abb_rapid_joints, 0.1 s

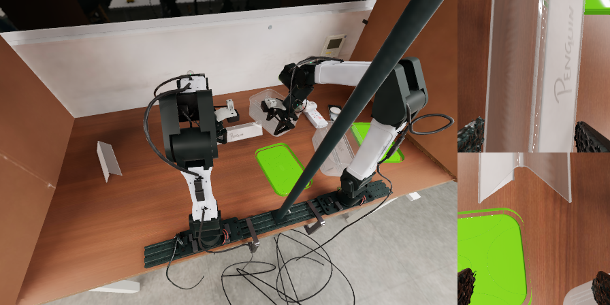R joints 14 100 78 -59 -26 -70, 320 -87 137, 2 47 -88, 100 -4 0, 82. L joints -9 102 81 -66 25 78, 318 128 138, -3 -42 -91, -100 -4 5, 61. Camera -168 234 667, 59 -16 -79, -26 -96 0
T_ROB_R: MoveAbsJ [14.5,99.7,77.6,-59.1,-26.1,-70.4], vmax, fine, tool0;
T_ROB_R: g_MoveTo 82.3;
T_ROB_L: MoveAbsJ [-8.9,101.6,80.6,-66.5,24.5,77.7], vmax, fine, tool0;
T_ROB_L: g_MoveTo 61.0;

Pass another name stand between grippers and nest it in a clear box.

T_ROB_R: MoveAbsJ [14.7,101.3,80.1,-61.0,-28.3,-72.6], vmax, fine, tool0;
T_ROB_L: MoveAbsJ [-9.0,100.6,82.3,-67.5,26.9,79.1], vmax, fine, tool0;
T_ROB_L: g_MoveTo 57.5;
